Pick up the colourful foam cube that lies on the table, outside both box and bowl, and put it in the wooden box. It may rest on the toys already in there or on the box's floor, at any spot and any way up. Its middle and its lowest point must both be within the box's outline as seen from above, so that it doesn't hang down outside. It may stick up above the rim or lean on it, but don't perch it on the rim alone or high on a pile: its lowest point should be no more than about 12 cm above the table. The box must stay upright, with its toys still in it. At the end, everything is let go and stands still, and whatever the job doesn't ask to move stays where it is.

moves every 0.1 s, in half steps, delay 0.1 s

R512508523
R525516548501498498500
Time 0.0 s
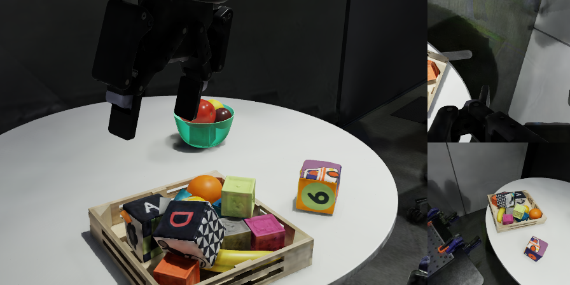C524 R488549358478597494450483415088e617456349

R536524572501496496500
R544526587503494497500
R548526593505492497500
R539516569504494499500
R539516569504494499500
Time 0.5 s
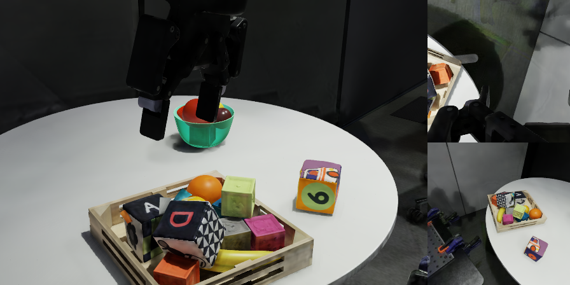C524 R494554371482598492450484415088e618456351

R542516572506492500500
R547518582506492500500
R539514567506494500500
R539514569506494500500
R540516573506492500500
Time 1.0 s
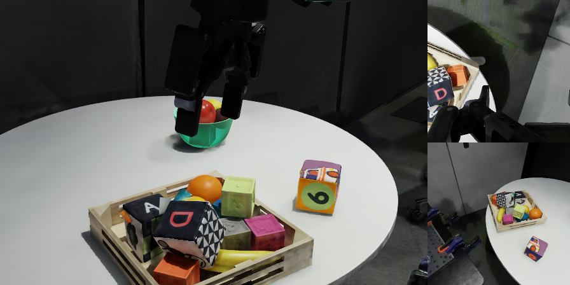C524 R499558382484598492452485414088e618456351

R545520584508492501500
R536514570506494500500
R538516571506494500500
R538518573506492500500
R540524584507492498500
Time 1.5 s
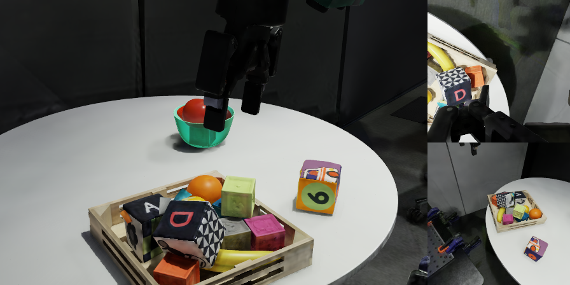C524 R506562394485599493453487413088e618456352

R533520569506492500500
R531522573505492497500
R533526575505492497500
R538528586505492497500
R529524572505494497500
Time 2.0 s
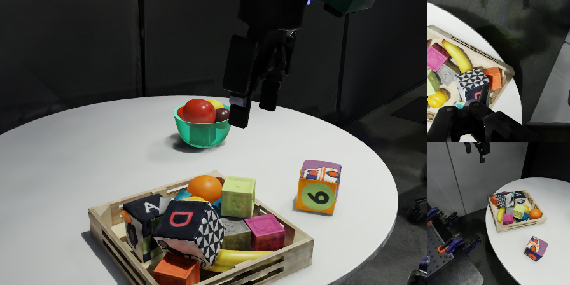C524 R513566407487599494456489411088e617455354

R531524575505492497500
R532524577507492498500
R535526587507492498500
R527520574505492497500
R528522576506492495500
